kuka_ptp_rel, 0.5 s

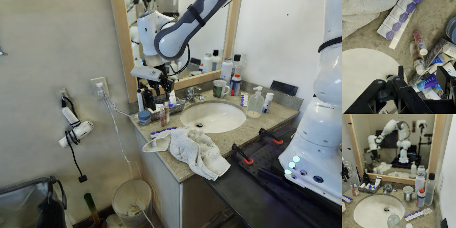R joints 6 17 24 -116 -26 129 110, 535 249 187, 10 -19 -98, 91 42 1, 50. Camera -103 602 523, 73 -45 -52, -54 -84 -3

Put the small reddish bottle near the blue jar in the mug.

PTP_REL {A1 2.25, A2 3.90, A3 -1.30, A4 3.96, A5 -0.64, A6 -1.94, A7 5.69}
GRIP(50.2)
